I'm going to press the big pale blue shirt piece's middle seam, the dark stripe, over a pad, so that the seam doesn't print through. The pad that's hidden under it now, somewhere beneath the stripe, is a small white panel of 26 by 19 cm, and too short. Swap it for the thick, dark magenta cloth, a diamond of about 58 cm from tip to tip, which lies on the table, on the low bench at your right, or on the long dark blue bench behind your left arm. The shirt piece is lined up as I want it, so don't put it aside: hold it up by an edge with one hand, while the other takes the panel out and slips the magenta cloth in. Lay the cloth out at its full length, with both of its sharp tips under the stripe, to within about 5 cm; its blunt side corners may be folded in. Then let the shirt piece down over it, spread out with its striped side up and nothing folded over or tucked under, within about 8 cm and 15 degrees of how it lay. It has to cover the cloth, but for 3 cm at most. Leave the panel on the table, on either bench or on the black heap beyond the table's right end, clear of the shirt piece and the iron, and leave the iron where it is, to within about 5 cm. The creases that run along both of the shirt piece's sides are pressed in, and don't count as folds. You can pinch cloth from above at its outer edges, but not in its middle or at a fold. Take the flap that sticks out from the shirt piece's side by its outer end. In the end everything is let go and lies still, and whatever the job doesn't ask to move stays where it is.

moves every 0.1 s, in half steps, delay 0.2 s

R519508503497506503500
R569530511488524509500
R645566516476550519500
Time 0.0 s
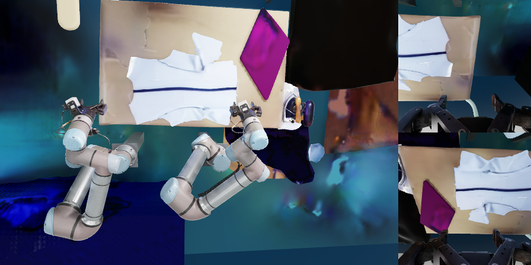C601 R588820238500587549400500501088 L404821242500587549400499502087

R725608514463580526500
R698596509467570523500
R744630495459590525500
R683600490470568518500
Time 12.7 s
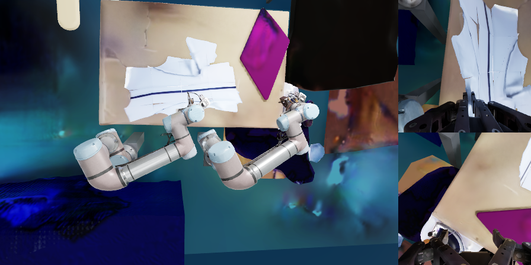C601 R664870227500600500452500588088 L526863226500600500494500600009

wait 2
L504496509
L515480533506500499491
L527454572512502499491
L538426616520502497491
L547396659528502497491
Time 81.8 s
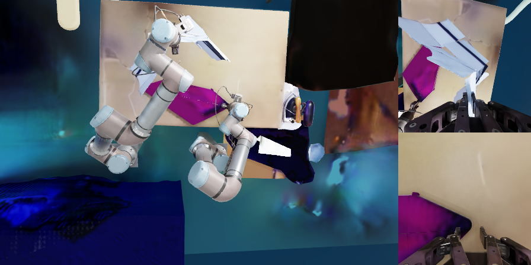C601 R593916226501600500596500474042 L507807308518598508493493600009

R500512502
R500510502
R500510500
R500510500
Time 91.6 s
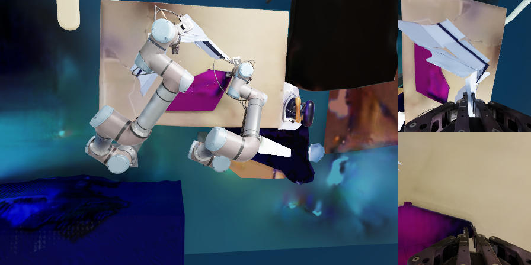C601 R599919280500600500598500520010 L507807308518598508493493600009

R546500519
R539500517
R539500515
R540500512
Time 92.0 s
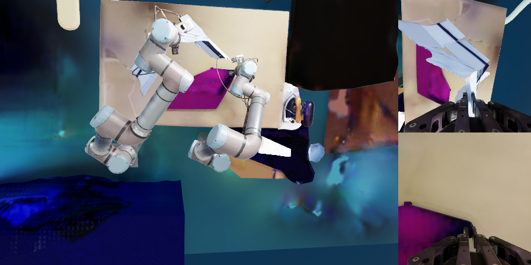C601 R604919283500600500598500520010 L507807308518598508493493600009

R544500511500502500490
R547500513
R549500512500504500490
R549500512
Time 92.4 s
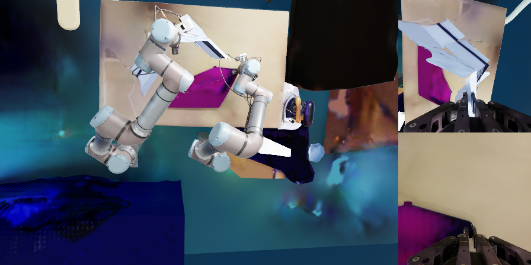C601 R608919285500600500598500520010 L507807308518598508493493600009

R540500510
R531500494498506500490
R526500481498510500490
R521502468498512500490
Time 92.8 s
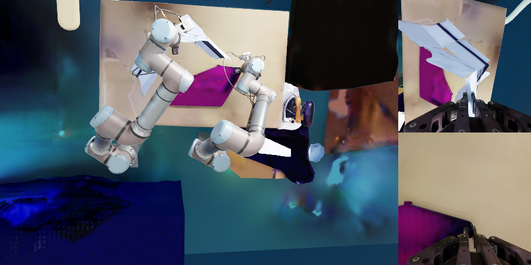C601 R613919286501600500598499519010 L507807308518598508493493600009

R520500458500516500490
R517500454500516500490
R517498452500516500490
R512498451500516500490
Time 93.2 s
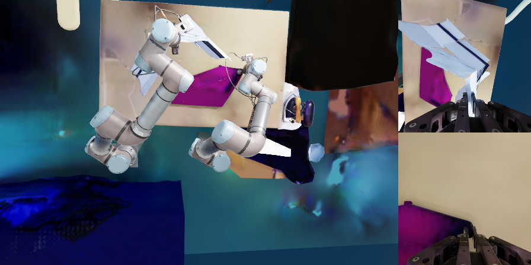C601 R616919284500600500599500515010 L507807308518598508493493600009

R510498450500516500490
R507498449500516500490
R505500449500516500490
R503500448500516500490
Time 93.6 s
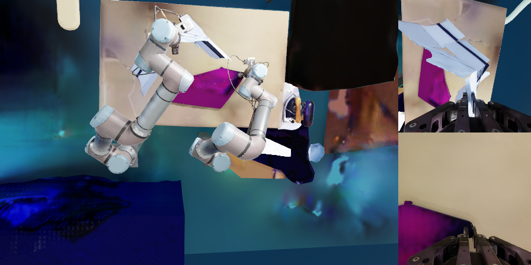C601 R618919278500600500600500508010 L507807308518598508493493600009

R503500448500516500490
R501498456500514500490
R501498456500514500490
R501498456500514500490
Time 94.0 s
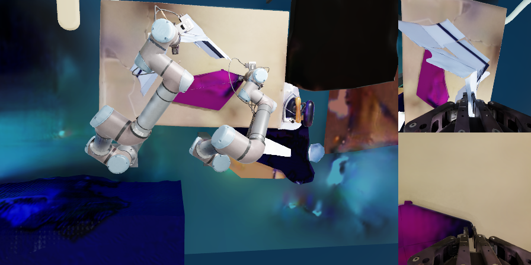C601 R618919272500600500600500502010 L507807308518598508493493600009

R500498452500514500490
R500500451500516500490
R499500449500516500490
R499500449500516500490
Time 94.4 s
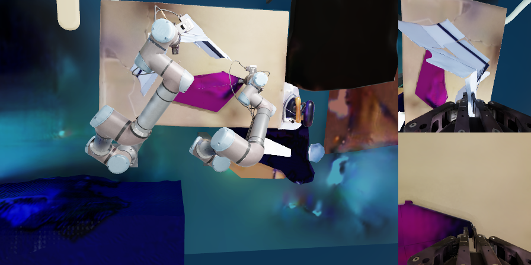C601 R619919268500600500600500497010 L507807308518598508493493600009

R499500457500514500490
R489500464500510500490
R478498471500508500490
R468498473500508500490
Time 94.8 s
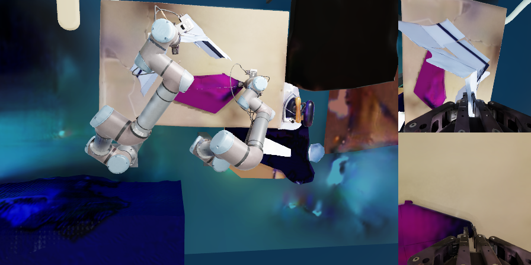C601 R618919261500600500599500490010 L507807308518598508493493600009

R461498475500508500490
R457500476500506500490
R457500478
R457500484
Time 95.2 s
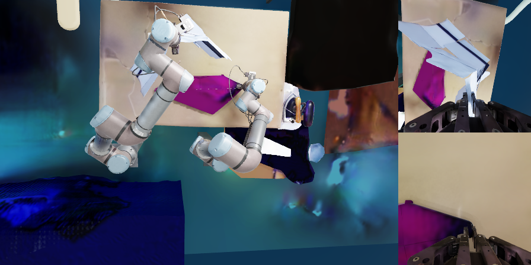C601 R615919258500600500599500486010 L507807308518598508493493600009

R456500491
R458500496
R459500500
R461500502
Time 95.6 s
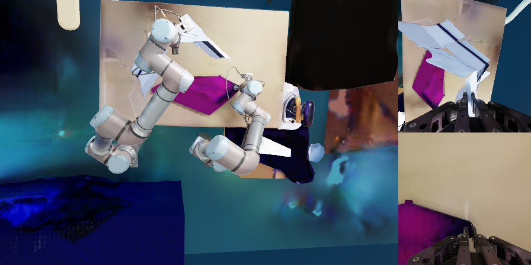C601 R610919256500600500599500485010 L507807308518598508493493600009

R465500501
R467498500
R471498501
R473498501
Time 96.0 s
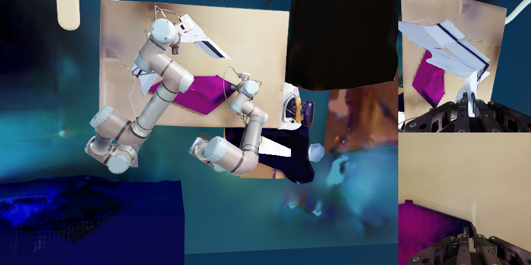C601 R606919257500600500599500485010 L507807308518598508493493600009

R475500500
R477500500
R479500499
R481500499500498500490
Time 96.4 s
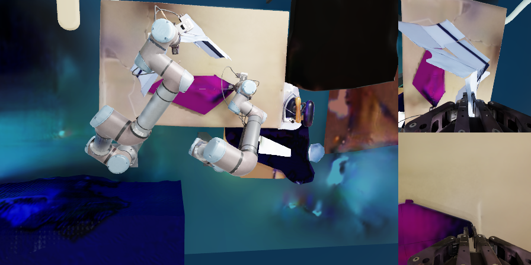C601 R603919257500600500599500485010 L507807308518598508493493600009

R484500500
R485500500
R485500500
R487500499
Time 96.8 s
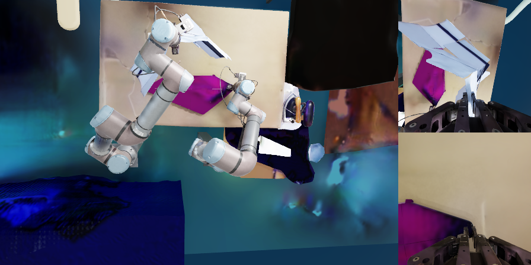C601 R601919257500600500599500485010 L507807308518598508493493600009

R487500499
R489498499
R489498499
R489498499
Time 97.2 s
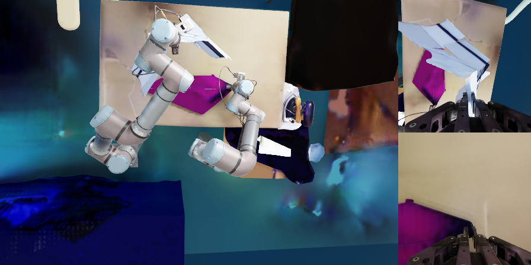C601 R599919257500600500599500486010 L507807308518598508493493600009

R489500499
R489500499
R489500499
R489500499
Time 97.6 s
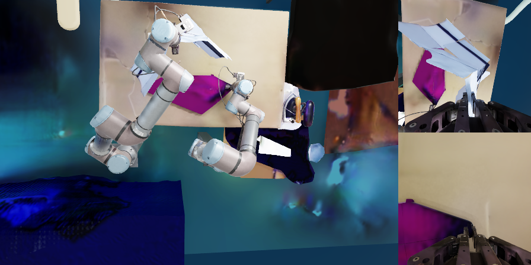C601 R598919257500600500599500486010 L507807308518598508493493600009

R491500498
R491500498
R493500498
R495500497
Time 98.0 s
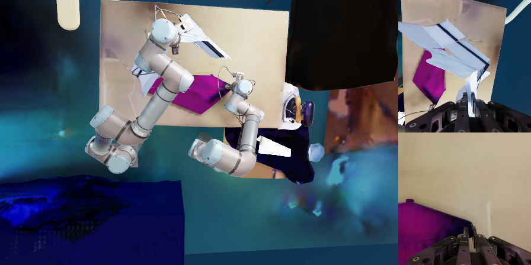C601 R597919258500600500599500486010 L507807308518598508493493600009

R495500497
hold
hold
hold
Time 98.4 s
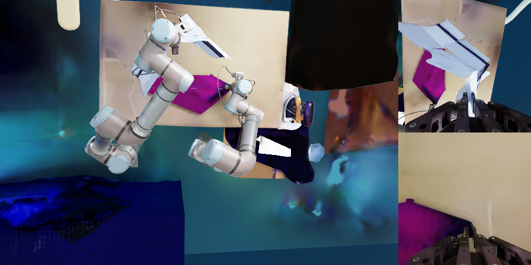C601 R597919257500600500599500486010 L507807308518598508493493600009

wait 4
R502504501
R502508501
R502508501500498500532
R502508500500498500532
R500506500500498500532
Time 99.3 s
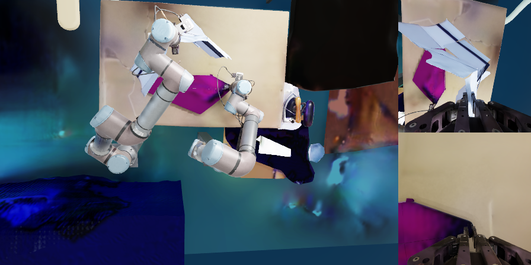C601 R596919257500600500599500486010 L507807308518598508493493600009

R500504498500500500532
R500504500500500500521
R500502500500500500506
hold
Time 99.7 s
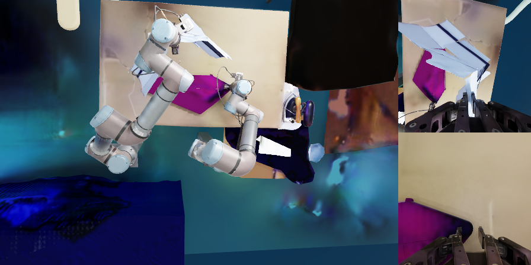C601 R596920257500600500599500486039 L507807308518598508493493600009

hold
hold
hold
hold
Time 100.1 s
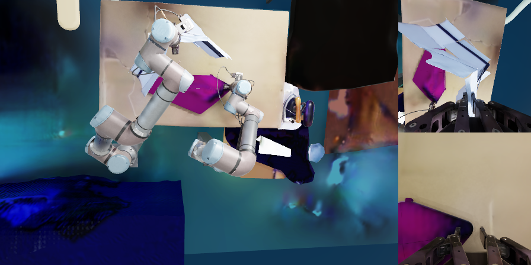C601 R596920257500600500599500486042 L507807308518598508493493600009

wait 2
R500488500
R500476500
R500472500
R502462501
R502460501
R502466501
R502476501
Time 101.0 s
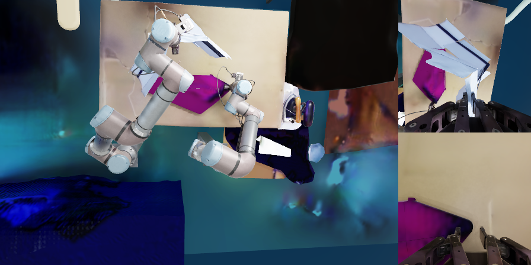C601 R596918257500600500599500486042 L507807308518598508493493600009

R502484501
R502490501
R502494501
R502494501
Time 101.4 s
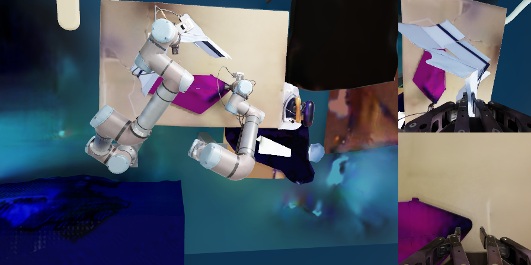C601 R596915257500600500599500487042 L507807308518598508493493600009

R502496501
hold
hold
hold
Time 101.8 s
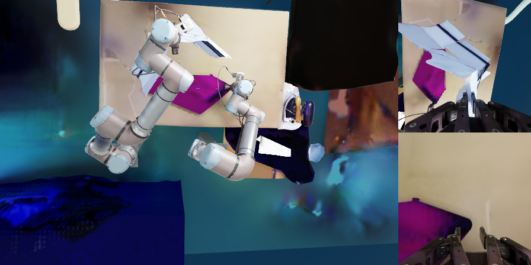C601 R596914257500600500599500487042 L507807308518598508493493600009

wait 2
R504500499499498502500
R508498500499494504500
R516496498498488507500
R524496496496482507500
R531494494494478510500
R539492492495472512500
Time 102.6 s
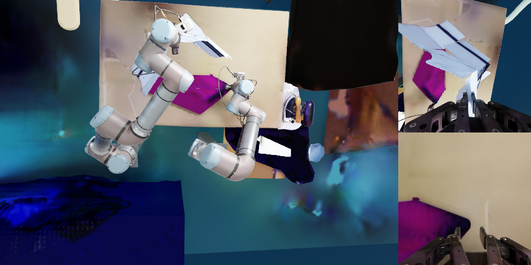C601 R598913257499600500599501489042 L507807308518598508493493600009

R545488490494468516500
R551486489494464518500
R556482486495460522500
R562480484498458523500
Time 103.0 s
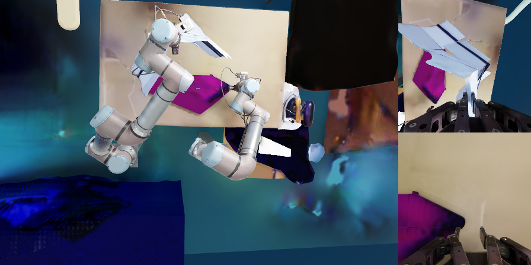C601 R602912256495600497600505500042 L507807308518598508493493600009

R565476481500454525500
R569472478503452528500
R572468475506450530500
R574464473508448531500
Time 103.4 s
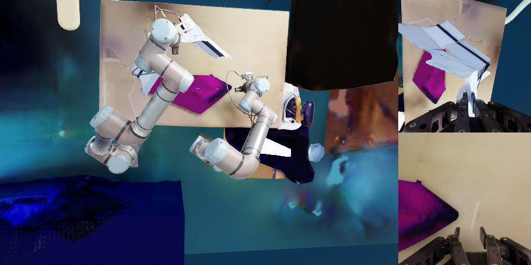C601 R608910255487599494598513515042 L507807308518598508493493600009

R577460470512448532500
R576458468515448533500
R577454464519448534500
R577450462523450533500
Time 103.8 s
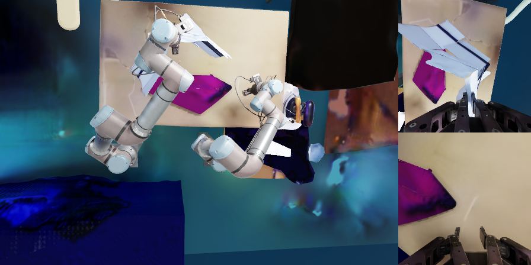C601 R618905252475597493589525538042 L507807308518598508493493600009

R576448460527450532500
R576444458531452533500
R574442458533454531500
R571440457537456530500
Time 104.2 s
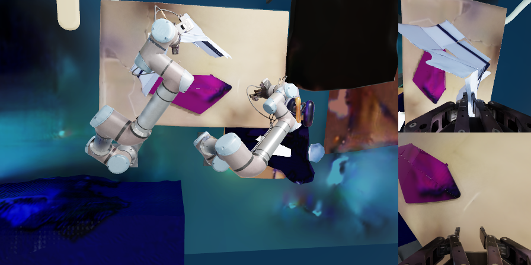C601 R628899247463593495574533558042 L507807308518598508493493600009

R570440457538458527500
R565440456540460527500
R563440457541462524500
R559440458541466523500
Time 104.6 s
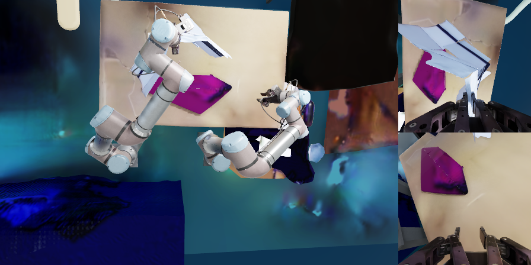C601 R637892242452588500558531576042 L507807308518598508493493600009

R556442459542468520500
R552444460541472516500
R548448463539476515500
R542452464536478511500
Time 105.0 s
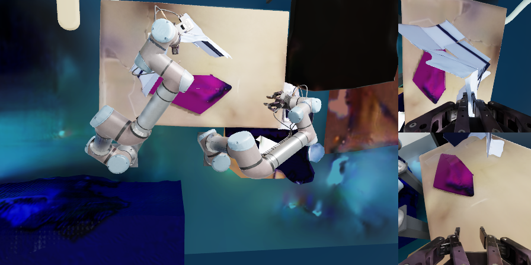C601 R644884237444582507543522588042 L507807308518598508493493600009

R540456469534482510500
R532462473529484509500
R527468477524488506500
R522476482520490505500
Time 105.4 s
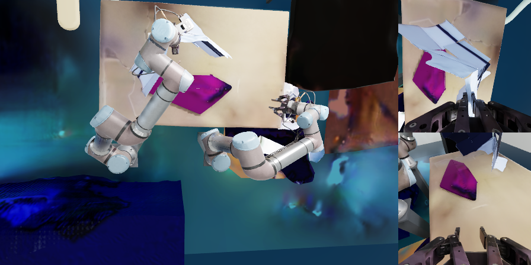C601 R650878233439578514533509594042 L507807308518598508493493600009

R515484488515494502500
R510490491509496502500
R505496495
hold
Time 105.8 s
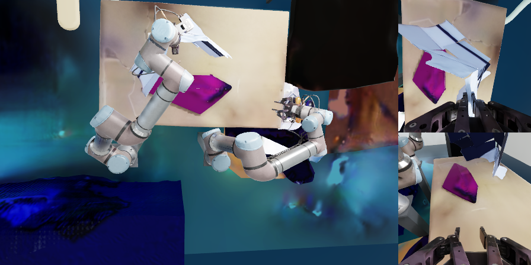C601 R652875230436575518529501596042 L507807308518598508493493600009

hold
hold
hold
hold
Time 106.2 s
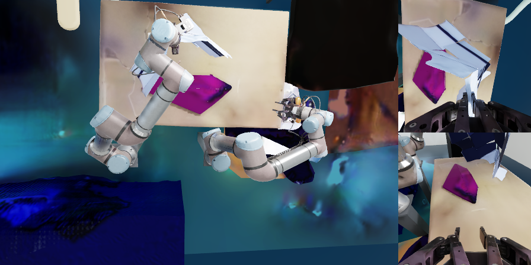C601 R653874230436575519528500596042 L507807308518598508493493600009

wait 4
L526514489
L583548460496500499491
L634582426494500500491
L645590413494502500491
L615574427494502500491
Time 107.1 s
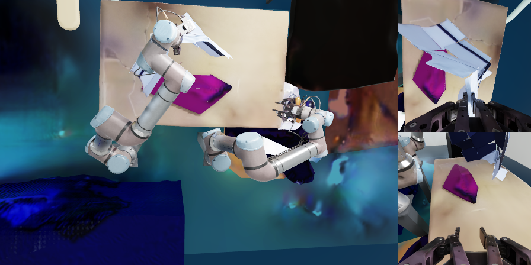C601 R653874230436574519528500596042 L508809308518598508493493600009

L576548450
L542526471
L521512484
L510504491
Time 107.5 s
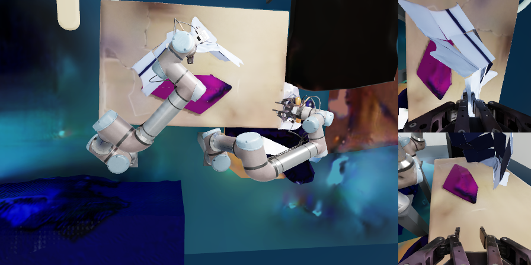C601 R653874230436574519528500596042 L525819299518598505493496600009

L505500495
hold
hold
hold
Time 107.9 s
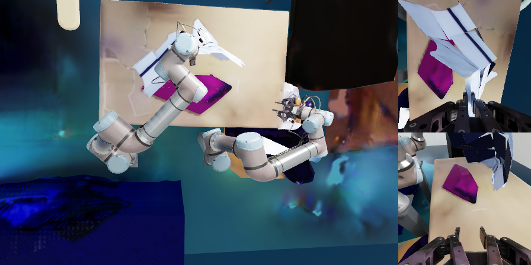C601 R653874230436574519528500596042 L527820297518598504494497600009

hold
hold
hold
hold
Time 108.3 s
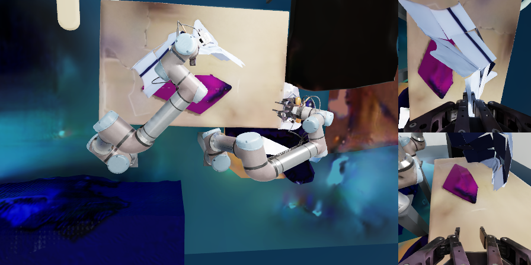C601 R653874230436574519528500596042 L527820297519598504494497600009

L503504487
L512514451499500502491
L520528402495500505491
L526546351494500510491
L520562319492500510491
L510570314495500512491
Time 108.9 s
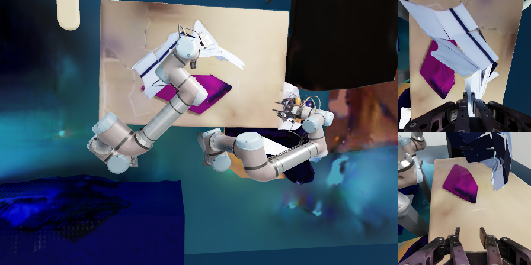C601 R653874230436574519528500596042 L528821292518598504494497600009

L502564340496500509491
L498548387498500507491
L497530431
L497518464
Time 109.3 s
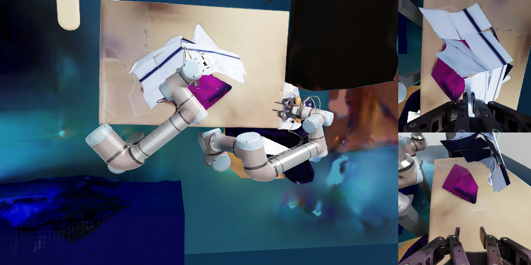C601 R653874230436574519528500596042 L530828271514599501494500600009

L498510484
L500506492
L499504496
L500502498
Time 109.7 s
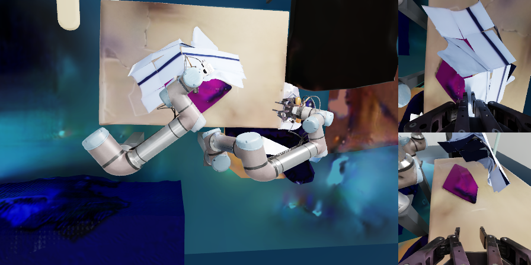C601 R653874230436574519528500596042 L529831265512599501494500600009

hold
hold
hold
hold
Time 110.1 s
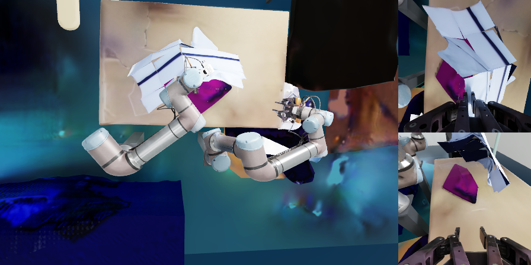C601 R653874230436574519528500596042 L529831264512599501494500600009

L503510489
L505536455500500506491
L506572410499500511491
L501608368498500517491
L492632339497500519491
L483636337499500521491
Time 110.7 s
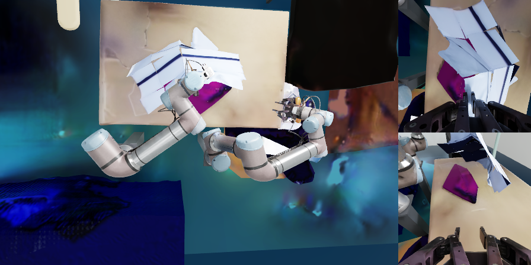C601 R653874230436574519528500596042 L530835259510599501494500600009

L477614363500500516491
L480580406501500512491
L485548442500500506491
L492526469
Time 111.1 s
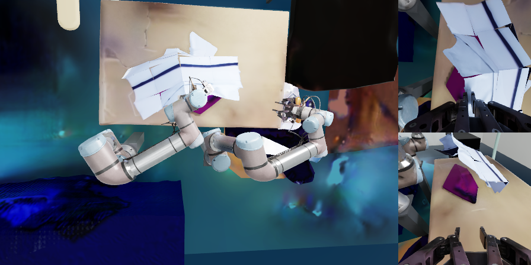C601 R653874230436574519528500596042 L529850241502600500494500600009

L496512485
L499506494
L499504496
hold
